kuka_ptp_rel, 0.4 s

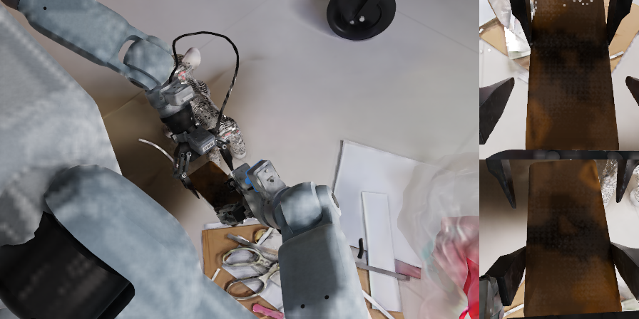R joints -37 43 -35 98 14 -18 -41, 322 -19 173, 0 66 -75, 100 -1 0, 74. L joints 17 -38 60 -100 -28 15 30, 323 24 181, -1 -64 -76, -100 0 0, 96. Camera -18 -425 1108, 38 41 -83, 74 -67 0

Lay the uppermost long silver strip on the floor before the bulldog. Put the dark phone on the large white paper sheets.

R: PTP_REL {A1 0.00, A2 0.00, A3 0.07, A4 0.11, A5 -0.01, A6 0.00, A7 -0.05}
R: GRIP(33.4)
L: PTP_REL {A1 -0.57, A2 1.71, A3 -0.35, A4 -1.33, A5 -0.29, A6 0.07, A7 0.80}
L: GRIP(97.4)
